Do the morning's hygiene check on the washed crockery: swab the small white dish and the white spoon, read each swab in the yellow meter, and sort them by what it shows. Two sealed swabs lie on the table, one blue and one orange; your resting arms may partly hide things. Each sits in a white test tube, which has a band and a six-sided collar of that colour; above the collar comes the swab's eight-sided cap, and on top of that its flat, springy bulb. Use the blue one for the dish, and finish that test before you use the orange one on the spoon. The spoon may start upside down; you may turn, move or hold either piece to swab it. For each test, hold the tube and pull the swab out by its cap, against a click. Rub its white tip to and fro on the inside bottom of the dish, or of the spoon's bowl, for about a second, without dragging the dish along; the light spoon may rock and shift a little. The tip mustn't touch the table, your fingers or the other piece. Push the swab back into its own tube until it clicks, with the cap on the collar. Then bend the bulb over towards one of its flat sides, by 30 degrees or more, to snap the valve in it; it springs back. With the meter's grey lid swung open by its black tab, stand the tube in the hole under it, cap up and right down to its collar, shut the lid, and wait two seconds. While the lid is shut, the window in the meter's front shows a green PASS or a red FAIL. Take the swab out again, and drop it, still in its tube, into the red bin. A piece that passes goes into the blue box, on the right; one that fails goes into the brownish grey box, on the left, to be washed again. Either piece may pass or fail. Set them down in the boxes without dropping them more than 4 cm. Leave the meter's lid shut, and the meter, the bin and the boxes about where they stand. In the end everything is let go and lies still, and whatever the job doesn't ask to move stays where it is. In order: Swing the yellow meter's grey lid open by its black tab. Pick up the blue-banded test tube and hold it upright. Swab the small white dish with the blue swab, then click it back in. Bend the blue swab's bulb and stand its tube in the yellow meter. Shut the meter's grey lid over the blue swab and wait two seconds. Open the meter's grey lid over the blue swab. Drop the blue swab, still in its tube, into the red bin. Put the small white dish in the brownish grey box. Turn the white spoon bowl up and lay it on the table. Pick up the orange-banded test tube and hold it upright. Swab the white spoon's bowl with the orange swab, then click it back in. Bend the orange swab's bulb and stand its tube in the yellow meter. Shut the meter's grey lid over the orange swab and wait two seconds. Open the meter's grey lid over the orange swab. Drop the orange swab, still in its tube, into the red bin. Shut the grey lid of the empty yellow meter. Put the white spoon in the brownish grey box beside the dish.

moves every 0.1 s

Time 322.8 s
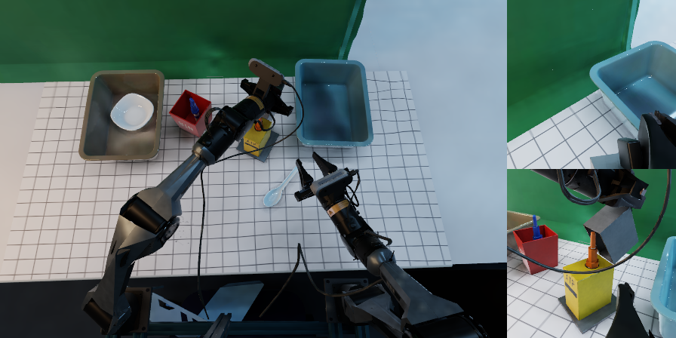C571 R532676313456514589590500544039 L518671362552544573581500442003

L494519514
L494520514
L494521514498498502500
L494523513498498502500
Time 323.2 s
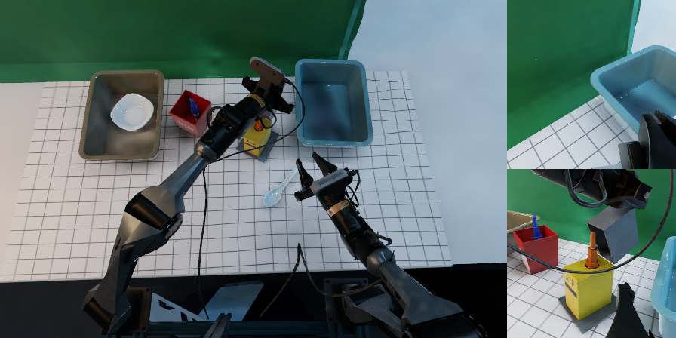C571 R532676313456514589590500544039 L519672364553542574581501442003

L494523511497498502500
L493522509497498502500
L492521508496498503500
L492521507496498503500
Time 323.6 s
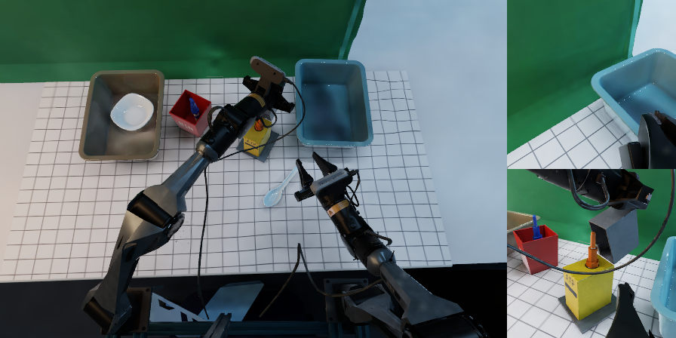C571 R532676313456514589590500544039 L519672366553540575581501442003

L491521507496499503500
L491521506496499503500
L491521506496498504500
L491521506496498503500
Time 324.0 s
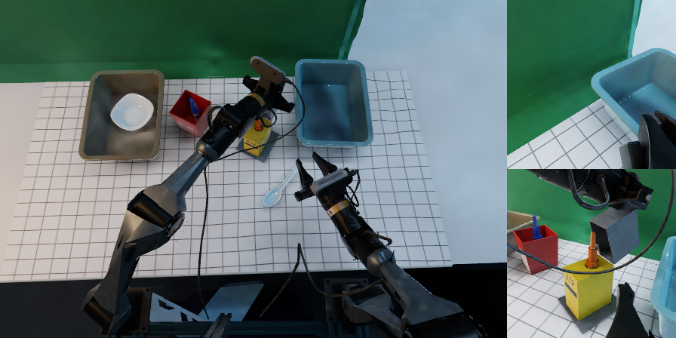C571 R532676313456514589590500544039 L519672366553540574581501441003

L491521506496498503500
L492521506496498503500
L492521506496498504500
L492521506496498504500
L492521506496498503500
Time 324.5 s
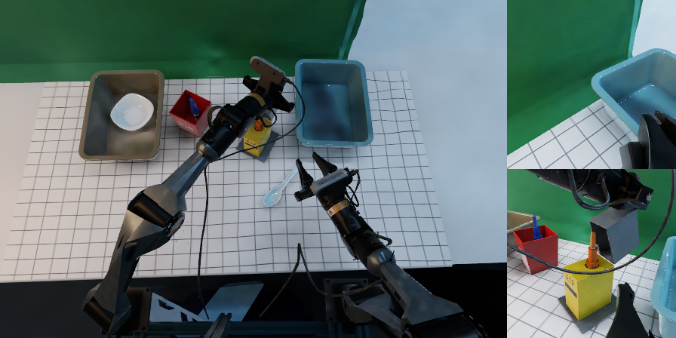C571 R532676313456514589590500544039 L519672366553540574581501441003

L491521505495498503500
L491521505496498503500
L492521505496498503500
L491521505496498504500
L491521505495498504500
